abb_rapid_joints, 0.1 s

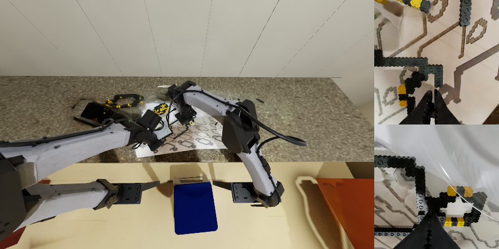R joints 41 145 127 -75 1 5, 354 1 19, -4 -4 -100, 59 -80 1, 0. L joints -31 92 45 -31 5 21, 236 149 14, 11 -18 -98, -80 -59 1, 6. Camera 68 6 573, 44 -1 -90, -1 -100 1
T_ROB_R: MoveAbsJ [41.1,144.6,126.8,-75.4,0.6,4.5], vmax, fine, tool0;
T_ROB_R: g_MoveTo 0.0;
T_ROB_L: MoveAbsJ [-31.2,91.6,44.6,-31.4,5.1,21.3], vmax, fine, tool0;
T_ROB_L: g_MoveTo 5.8;

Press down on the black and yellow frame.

T_ROB_R: MoveAbsJ [41.3,144.8,126.9,-73.6,0.4,5.2], vmax, fine, tool0;
T_ROB_L: g_MoveTo 4.8;
